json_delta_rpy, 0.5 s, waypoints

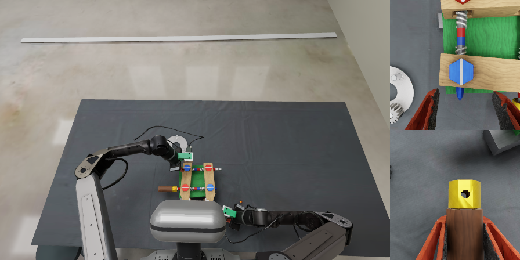R 220 -172 57, 18 47 -87, 93 -36 0, 29. L 442 53 192, 0 -34 -94, -100 2 0, 49. Camera 52 -24 1212, 50 1 -87, -1 -100 -2

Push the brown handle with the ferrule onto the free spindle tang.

{"right": {"position": {"x": 102.2, "y": -74.6, "z": 47.0}, "rotation": {"roll": -1.6, "pitch": -6.0, "yaw": 10.9}, "grip": 0.00}, "left": {"position": {"x": 0.5, "y": -0.5, "z": 0.0}, "grip": 0.51}}
